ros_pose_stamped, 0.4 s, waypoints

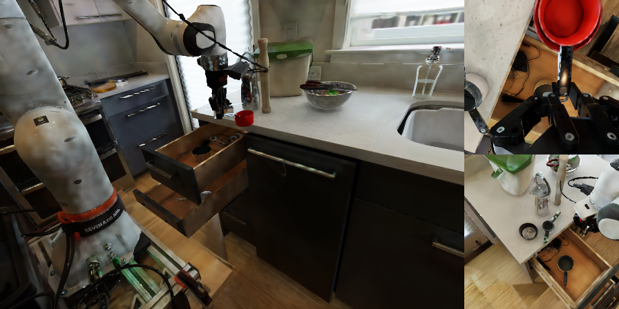R 499 35 62, 0 8 -100, -90 -44 -3, 18. Camera -64 -567 365, 61 61 -51, 65 -75 -13
pose: {position: {x: 0.4994, y: 0.0346, z: 0.0625}, orientation: {x: -0.847, y: 0.530, z: 0.022, w: 0.032}}
gripper: {position: 0.0177}

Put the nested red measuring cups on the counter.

pose: {position: {x: 0.6062, y: -0.0929, z: 0.0699}, orientation: {x: -0.840, y: 0.541, z: 0.023, w: 0.015}}
gripper: {position: 0.0000}
